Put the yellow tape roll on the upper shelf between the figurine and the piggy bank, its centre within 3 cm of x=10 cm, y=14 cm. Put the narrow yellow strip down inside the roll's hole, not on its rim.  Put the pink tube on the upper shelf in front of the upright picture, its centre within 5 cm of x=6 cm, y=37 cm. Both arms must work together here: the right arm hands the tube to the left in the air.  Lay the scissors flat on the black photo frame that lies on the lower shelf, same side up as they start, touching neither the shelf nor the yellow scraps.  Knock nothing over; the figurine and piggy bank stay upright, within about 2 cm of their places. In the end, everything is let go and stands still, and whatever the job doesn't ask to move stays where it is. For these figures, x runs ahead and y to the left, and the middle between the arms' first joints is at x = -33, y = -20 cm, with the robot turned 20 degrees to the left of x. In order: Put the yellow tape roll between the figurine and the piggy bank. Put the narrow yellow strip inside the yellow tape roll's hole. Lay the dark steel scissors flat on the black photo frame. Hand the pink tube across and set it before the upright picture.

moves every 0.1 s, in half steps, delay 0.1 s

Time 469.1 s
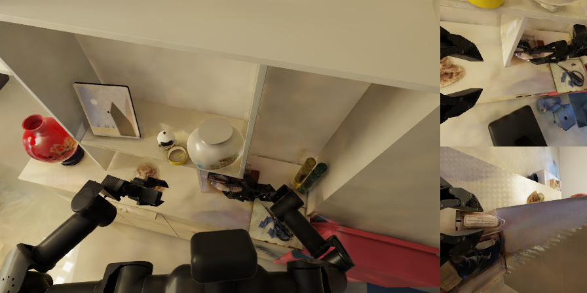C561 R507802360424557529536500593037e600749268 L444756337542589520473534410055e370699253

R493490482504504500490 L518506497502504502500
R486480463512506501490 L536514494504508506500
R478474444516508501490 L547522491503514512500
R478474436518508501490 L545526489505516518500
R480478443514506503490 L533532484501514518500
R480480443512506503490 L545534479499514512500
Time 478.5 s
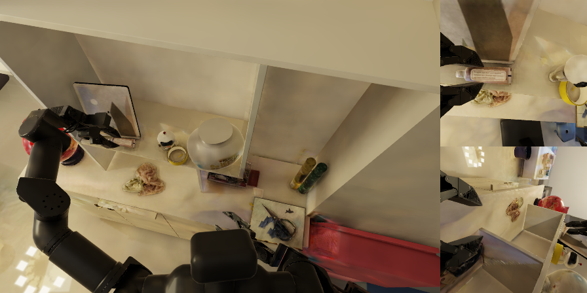C561 R501779318431537562553467578059e615735231 L394734386535592514493518402030e389672295

R506500500 L500514500
R506502500 L502514500
R504502500 L502514498
R504502500 L500508498
R504502500 L498504498
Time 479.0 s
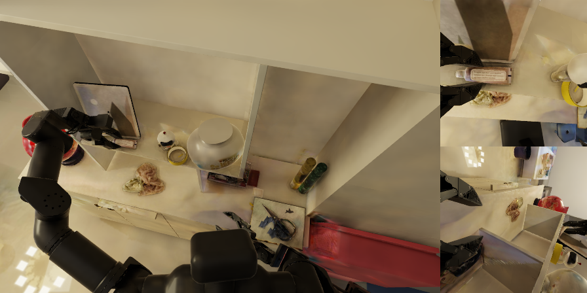C561 R501779318431536562553467578059e616734231 L395736386535593514493518402030e389673295

R504502500 L498502500
L496502500
hold
hold
hold
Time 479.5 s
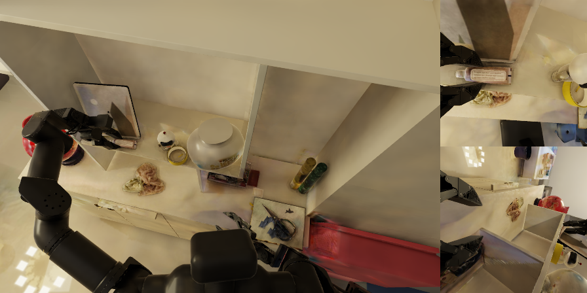C561 R502779318431537562553467578059e616734231 L395736386535593514493518402030e389673295

hold
L500500498500500500514
L500500498500500500511
L500500498500500500509
hold
hold
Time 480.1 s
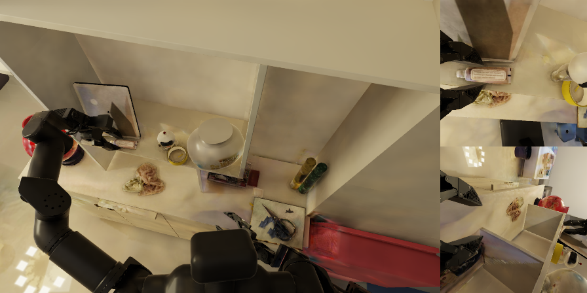C561 R502779318431537562553466578059e616734231 L395736386535593514493517402039e389673295

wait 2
L492478499
L486458497
L483434487
L483424477
L484434469
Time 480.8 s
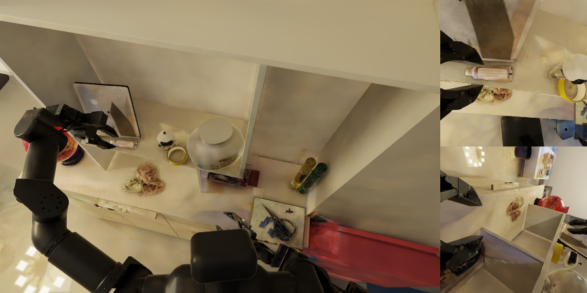C561 R502779318431537562553466578059e616734231 L392728383535593513493517402040e388671293

L486450465
L493472478
L498486494
hold
hold
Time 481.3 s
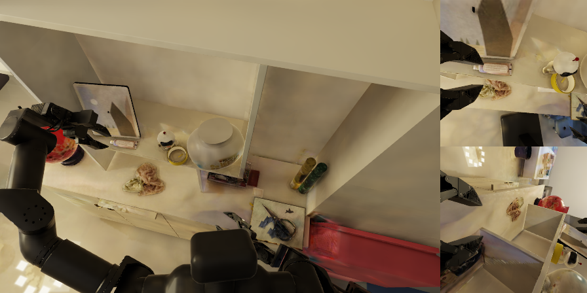C561 R502779318431537562553466578059e616734231 L390720378535593514493518402040e385667287

hold
hold
hold
hold
hold
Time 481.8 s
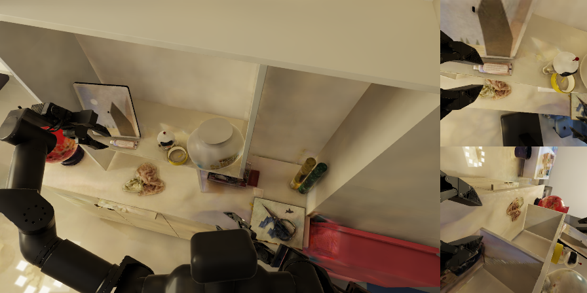C561 R502779318431537562553466578059e616734231 L390720378535593514493518402040e385667287

hold
hold
hold
hold
hold
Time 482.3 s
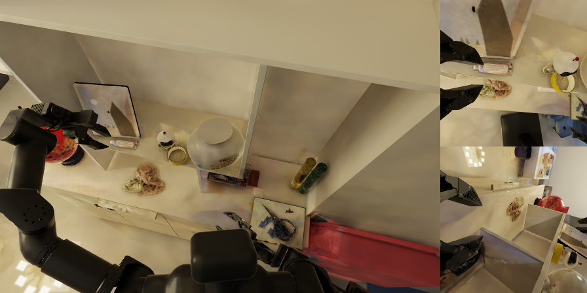C561 R502779318431537562553466578059e616734231 L390720378535593514493518402040e385667287

hold
hold
hold
hold
hold
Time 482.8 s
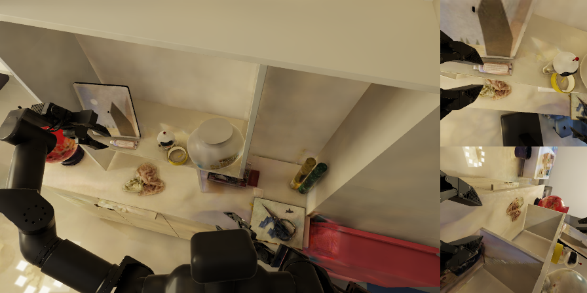C561 R502779318431537562553466578059e616734231 L390720378535593514493518402040e385667287

done
